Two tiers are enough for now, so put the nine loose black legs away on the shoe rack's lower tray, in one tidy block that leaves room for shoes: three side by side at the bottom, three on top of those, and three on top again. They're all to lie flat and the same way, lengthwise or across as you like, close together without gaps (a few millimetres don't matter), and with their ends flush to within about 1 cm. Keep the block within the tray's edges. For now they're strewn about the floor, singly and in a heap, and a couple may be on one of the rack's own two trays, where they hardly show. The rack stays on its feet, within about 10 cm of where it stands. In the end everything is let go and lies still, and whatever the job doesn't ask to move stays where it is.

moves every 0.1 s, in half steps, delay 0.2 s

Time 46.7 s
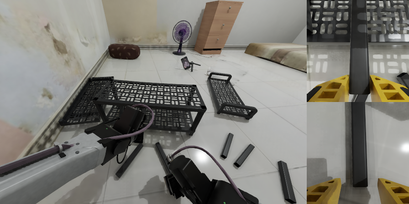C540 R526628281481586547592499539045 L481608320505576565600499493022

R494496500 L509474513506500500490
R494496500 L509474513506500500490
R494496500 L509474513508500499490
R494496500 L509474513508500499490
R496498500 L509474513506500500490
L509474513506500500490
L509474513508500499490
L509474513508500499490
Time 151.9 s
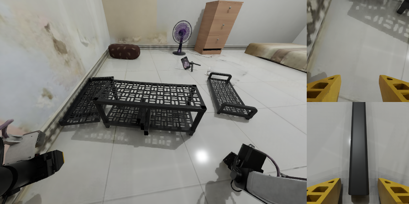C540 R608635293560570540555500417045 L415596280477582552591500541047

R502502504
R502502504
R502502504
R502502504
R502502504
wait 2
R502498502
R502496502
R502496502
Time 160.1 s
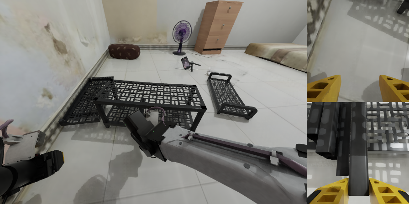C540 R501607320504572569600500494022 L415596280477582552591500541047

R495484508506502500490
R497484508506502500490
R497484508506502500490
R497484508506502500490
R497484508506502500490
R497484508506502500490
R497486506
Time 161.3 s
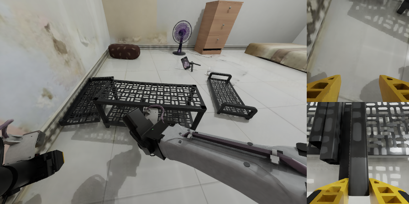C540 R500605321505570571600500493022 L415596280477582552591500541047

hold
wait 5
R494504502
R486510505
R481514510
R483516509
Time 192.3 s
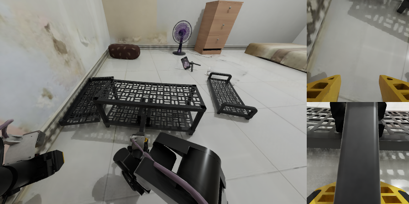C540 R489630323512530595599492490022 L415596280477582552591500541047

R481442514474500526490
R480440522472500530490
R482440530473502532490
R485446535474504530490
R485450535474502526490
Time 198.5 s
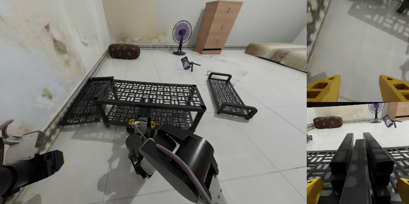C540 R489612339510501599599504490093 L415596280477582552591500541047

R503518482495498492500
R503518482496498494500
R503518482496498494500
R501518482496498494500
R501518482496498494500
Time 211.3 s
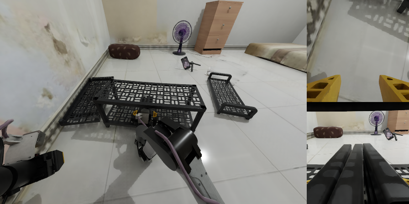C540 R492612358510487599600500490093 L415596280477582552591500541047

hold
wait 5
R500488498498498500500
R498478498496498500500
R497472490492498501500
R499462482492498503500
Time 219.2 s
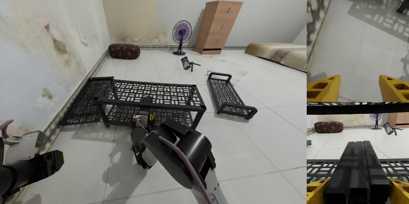C540 R490608348509495599600501491067 L415596280477582552591500541047

R500500498500500500528
R500500498500500500516
hold
hold
hold
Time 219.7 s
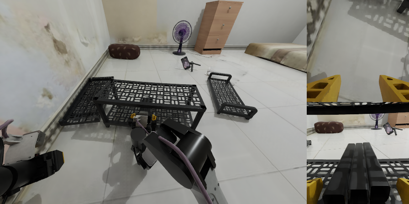C540 R491608348509495599600501491093 L415596280477582552591500541047

R498510502
R499518508
R499518508
R499528512
R499534516496500496500
R497540518494500497500
R498542520492500497500
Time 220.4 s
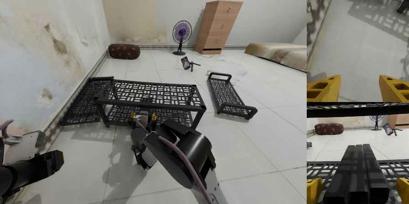C540 R491607348509494599600503491093 L415596280477582552591500541047

R498544522492500497500
R498542524494500499500
R498538524
R500536522
R502534520
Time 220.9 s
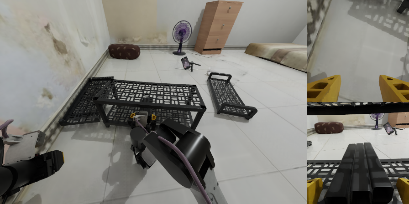C540 R490608349509495599600502491093 L415596280477582552591500541047

R501534518
R501534518
R499534518
R499534518
R499534518
R499534518
R499534518
R501530512
R499518506
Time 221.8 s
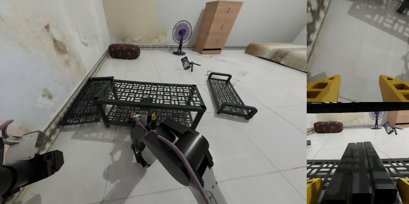C540 R490610350510496599600501490093 L415596280477582552591500541047

R498506502
hold
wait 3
R498502502500500500495
R498502502500500500495
R500502502500500498492
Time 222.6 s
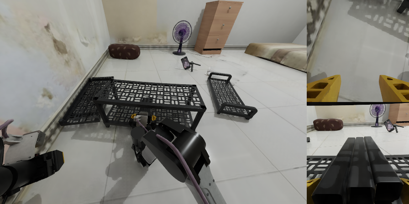C540 R490612351509497600600501491092 L415596280477582552591500541047

R500502500500500498492
R500502500500500498492
R500502500500500498492
R500502500500500498492
R500502500500500498492
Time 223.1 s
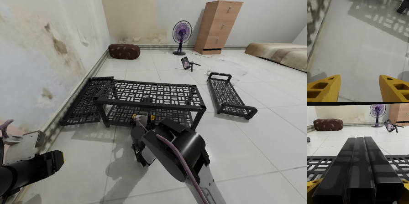C540 R490612351509497600600501491078 L415596280477582552591500541047

R500502500500500498492
R500500500500500500492
R500500500500500500492
R500500500500500500492
R500500500500500500495
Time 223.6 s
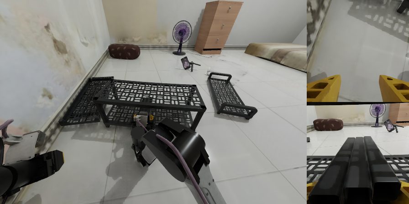C540 R490612351509497600600501491067 L415596280477582552591500541047

R500502500500500498495
R500500500500500500506
hold
R502498496
R503494492502502498500
R501494486
R500494480
R502496478
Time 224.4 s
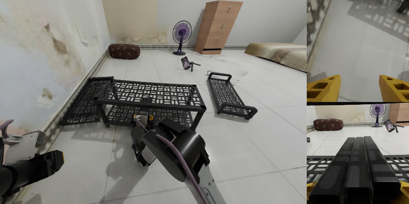C540 R490612351509497600600501491067 L415596280477582552591500541047

R504498476
R502498474
R500498474
R500498478
R500498480
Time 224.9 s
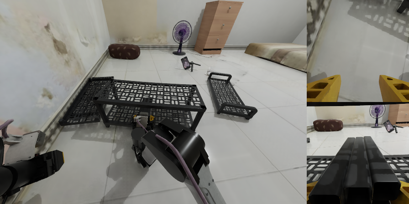C540 R490612350509496599600501491067 L415596280477582552591500541047

R503498482
R501496482
R501498482
R501496482
R501496482
R501496482
R501496482
R501496482
R501496486
R501496490
R501496494
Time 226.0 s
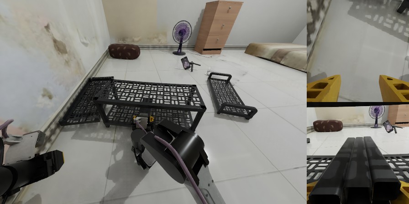C540 R490612348510496599599501490067 L415596280477582552591500541047

R501496494
R501496494
R500496496
R500496498
R500496498
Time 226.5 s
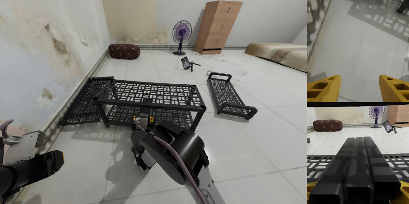C540 R491612348510496599599501490067 L415596280477582552591500541047

R500496498502500500528
R500496498502500500528
R500494500502500500515
R502494502
R502494502
R500494502
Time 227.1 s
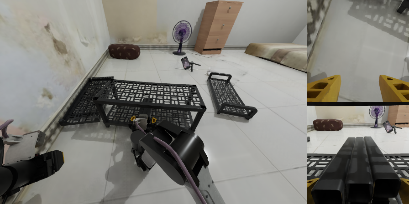C540 R490613347510496599600499490093 L415596280477582552591500541047

R501490510
R499488516
R500488528
R501488538500498504500
R500486546500498506500
R502484552501498508500
R502480554501498512500
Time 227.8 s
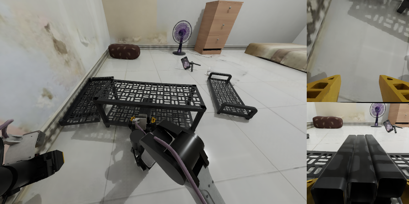C540 R490614349510499600599495490093 L415596280477582552591500541047

R500480550501498512500
R499478540503498514500
R503480538503498512500
R503480536503498512500
R503480536503500512500
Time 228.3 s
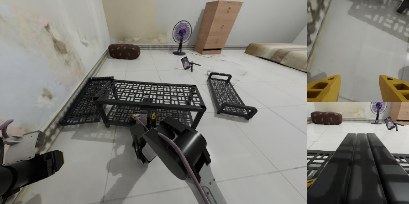C540 R490615354509502600599495491093 L415596280477582552591500541047

R503480536503500512500
R503480536503500512500
R503480536503500510500
R503480534503500510500
R502480530503498512500
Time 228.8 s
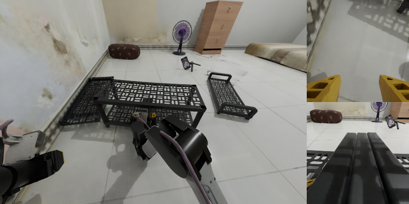C540 R491615357510504599599495491093 L415596280477582552591500541047

R502480524505498512500
R504480522505500512500
R504480522505500510500
R504480522505500510500
R504480522505500510500
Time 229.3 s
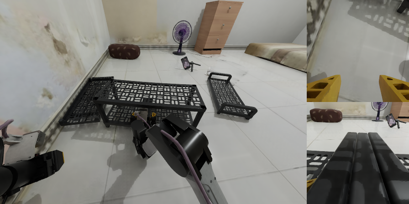C540 R490615358509505599599495491093 L415596280477582552591500541047

R504480522505500510500
R504480522505500510500
R503482518505500510500
R499488512505500508500
R496492504
R496494502
R498496502
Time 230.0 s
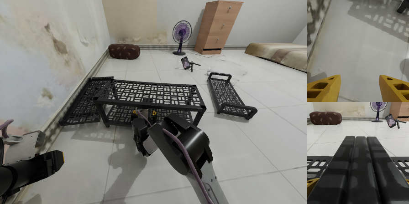C540 R491613361510503599600499490093 L415596280477582552591500541047

R498496502
R498496502
R498496502
R498496502
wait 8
R502502504498500500495
R505502508498500500495
R505502508498500500493
R502504506498500500495
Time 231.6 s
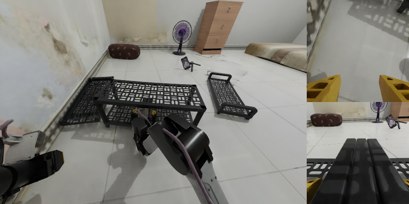C540 R491612361509502600600501491089 L415596280477582552591500541047

R498506502
R498508500
R498508500
R500510500
R500510500
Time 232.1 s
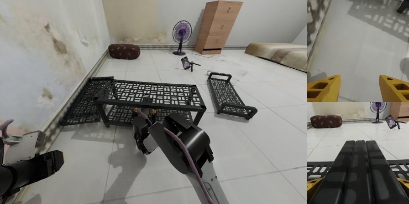C540 R491612362509502600600503491085 L415596280477582552591500541047

R500510500
R500510500
R500510500
R500508500
R500506498
R500506498
R500504498
R500504498
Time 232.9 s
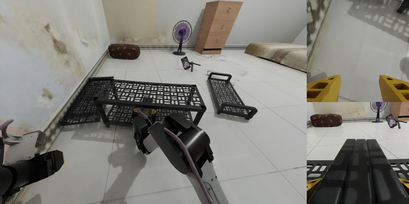C540 R491612362509503600600502491085 L415596280477582552591500541047

R500504498
R500504498
R502504498
R500504500
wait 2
R500502498498500498495
R500504498498500498495
R500500498500500500492
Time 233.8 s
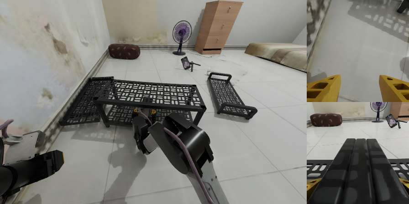C540 R491613362509504600600501491083 L415596280477582552591500541047

R500498500502500500492
R500498500500500500492
R500498500500500500492
R500498500502500500492
R500498498502500500492
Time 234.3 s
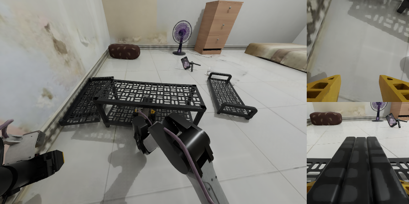C540 R491613362509504599600500491069 L415596280477582552591500541047

R500498498500500500492
R500498498500500500495
R500498498502500500495
R500498498502500500506
hold
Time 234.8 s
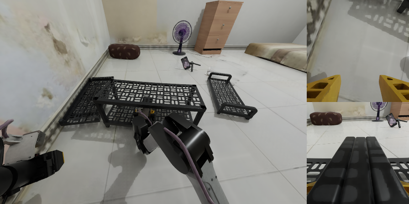C540 R491613362509504599600500491068 L415596280477582552591500541047

hold
hold
R500498498500500500527
R500500498500500500527
R500500498500500500515
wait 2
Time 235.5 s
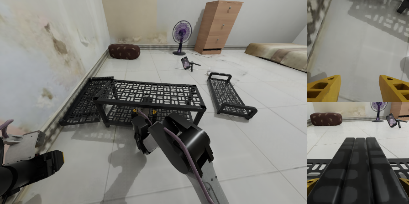C540 R491613362509504600600501491093 L415596280477582552591500541047

hold
R500500494
R499498488502500500500
R498498478504500498500
R499502468
R500514454498500494500
R495514440496500494500
R492500426498500494500
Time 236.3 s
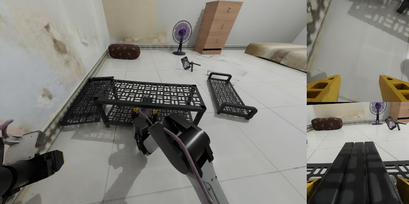C540 R492612360509500600600503491093 L415596280477582552591500541047

R493484418
R495474414498504500500
R497470420
R501470442500506502500
R506480449498506504500
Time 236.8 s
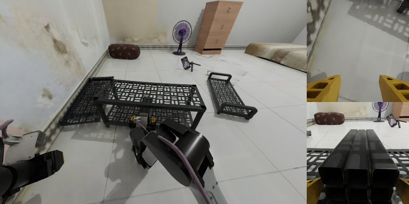C540 R489614346507503600600499493093 L415596280477582552591500541047

R508484453496506504500
R506484453494504504500
R503484460496504504500
R505484465499504506500
R505488467498504504500
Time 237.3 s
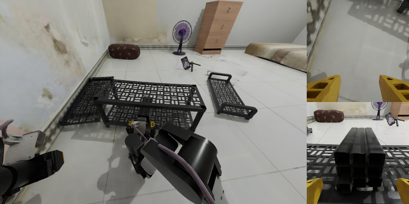C540 R489613338508506600600499492093 L415596280477582552591500541047

R505490467
R504488470498502504500
R506486473
R506486475
R506488473498502504500
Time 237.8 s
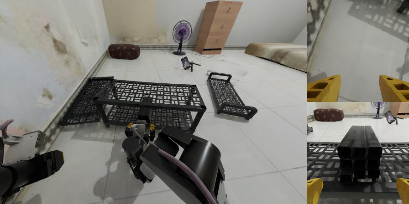C540 R488614335508507599600499492093 L415596280477582552591500541047

R504490478
R504486482
R505486486
R505486486
R505486486
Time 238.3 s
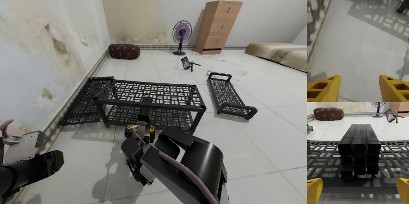C540 R488614333508508599600500491093 L415596280477582552591500541047

R505486486
R505486486
R503486490
R503494494
R504500498
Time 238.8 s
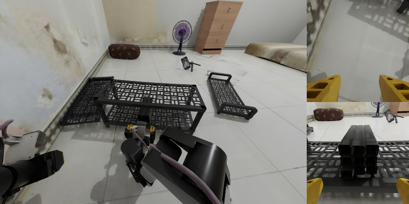C540 R488612332509508599600501491093 L415596280477582552591500541047

R504502498
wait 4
R506510505
R513518513
R524532526502500498500
R529546532
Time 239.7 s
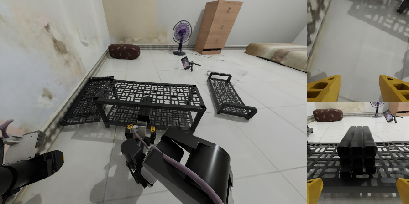C540 R489612331509508599600502491093 L415596280477582552591500541047

R529558530497498490500
R522562528495496486500
R514552529497494488500
R512546525495494488500
R506538526495496488500
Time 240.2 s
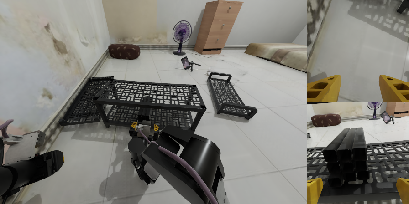C540 R494615336511504599599507489093 L415596280477582552591500541047

R500530526495496490500
R498528528495496490500
R499526532495496490500
R498526526495496492500
R496526526495496492500
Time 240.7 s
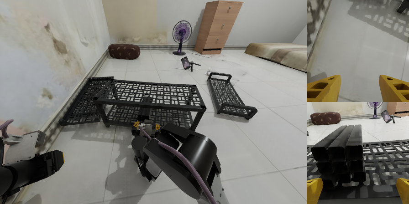C540 R495616339510505599599505490093 L415596280477582552591500541047

R496526526495496492500
R496524526496498494500
R498524524496498494500
R498524520498498494500
R497524518498498494500
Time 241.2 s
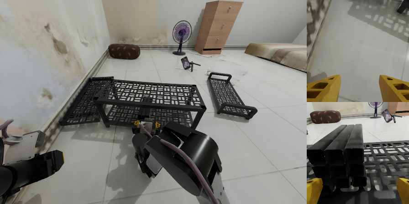C540 R495616341510506599599504490093 L415596280477582552591500541047

R497524518498498494500
R497524516498498494500
R499526516496498494500
R499526516496498494500
R499524516498498494500
R499526516498498494500
R499526516498498494500
R499526516498498494500
R499526516498498494500
R499526516496498494500
R499526516496498494500
R501524510496498494500
R501524508496498494500
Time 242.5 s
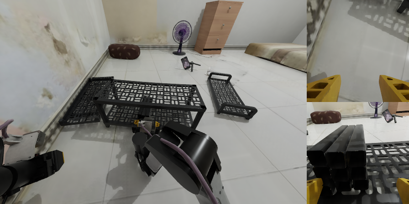C540 R495616342509506599599504491093 L415596280477582552591500541047

R501524508496498494500
R501524508496498494500
R501524508496498494500
R501524508496500494500
R500524506496500494500
R502522502495500492500
R504522500495500492500
